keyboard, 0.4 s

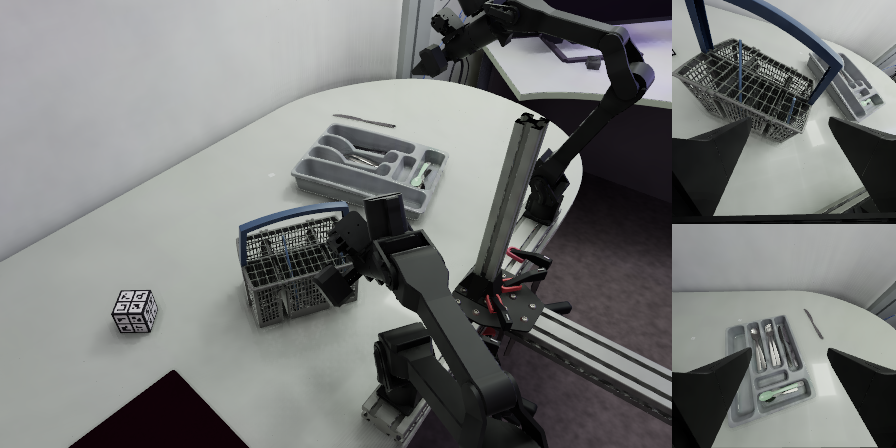R 213 474 1099, -59 65 48, 64 1 77, 86. L 25 617 614, -36 60 72, 74 -29 61, 86. Camera 788, 0 66 75, 100 0 0

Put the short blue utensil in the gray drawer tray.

L> a2 f3 w8 q1 x46
